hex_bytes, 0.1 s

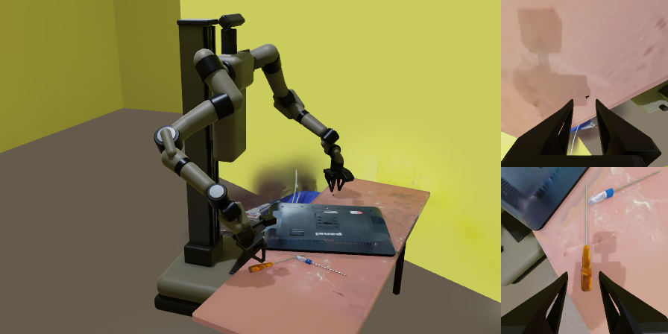R 24 797 1342, 38 89 24, 52 0 -85, 49. L 380 816 1948, 0 100 0, -92 -1 -39, 36. Base. Camera 851, 0 34 94, 100 0 0

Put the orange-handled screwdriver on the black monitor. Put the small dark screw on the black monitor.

7FD80C81E80B7FE8037248008008008008008009A0800800800
